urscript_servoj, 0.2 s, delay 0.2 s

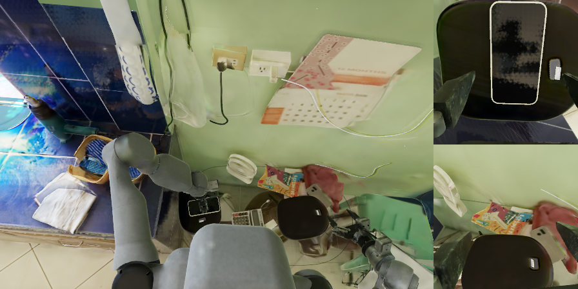R joints -109 65 87 114 22 -24 -58, 302 -468 388, 77 27 -57, 35 -94 2, 88. L joints 144 74 -61 -101 -91 26 -5, 362 100 174, 3 -9 -100, -97 -26 -1, 87. Camera 33 41 1440, 46 1 -89, 8 -100 2
servoj([-1.9001, 1.1422, 1.5259, 1.9835, 0.3797, -0.4166, -1.0153]) # right
rq_move(0) # right
servoj([2.5074, 1.2898, -1.0722, -1.7592, -1.5941, 0.4523, -0.0880]) # left
rq_move(2) # left

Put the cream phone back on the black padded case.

servoj([2.4846, 1.2832, -1.0762, -1.7811, -1.5999, 0.4599, -0.0861]) # left
rq_move(0) # left
